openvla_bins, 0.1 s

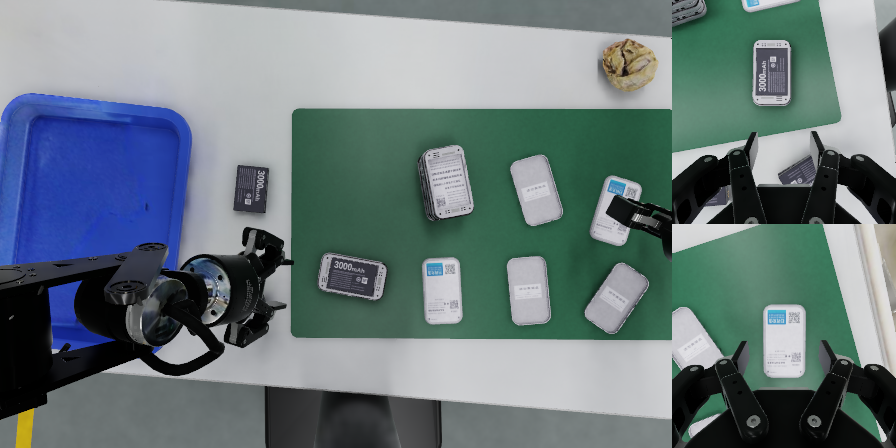R 434 -20 626, 11 -32 94, 95 30 -1, 75. L -74 81 603, 37 8 93, -18 98 -1, 57. Camera 695, -1 -1 -100

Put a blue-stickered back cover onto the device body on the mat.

128 128 133 128 128 128 217 128 128 128 128 128 128 164
